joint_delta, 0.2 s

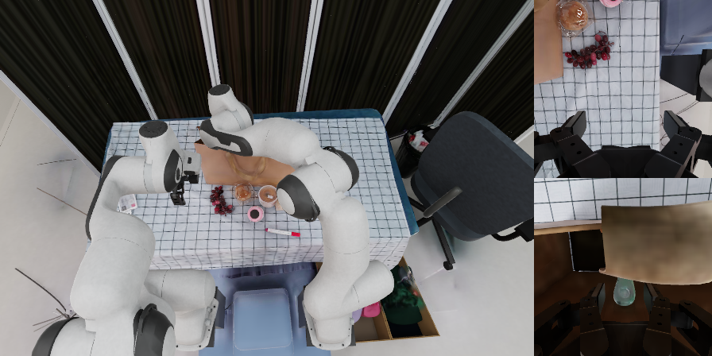R joints 19 32 17 -91 -6 116 -6, 552 125 189, -10 -1 -99, -3 -100 1, 45. L joints 1 -40 0 -154 0 113 46, 325 257 307, -3 0 -100, -100 -1 3, 85. Camera -128 -19 1227, 48 -1 -88, 0 -100 0

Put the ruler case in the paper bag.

R496477507530510450496501 L514513525491483522490500
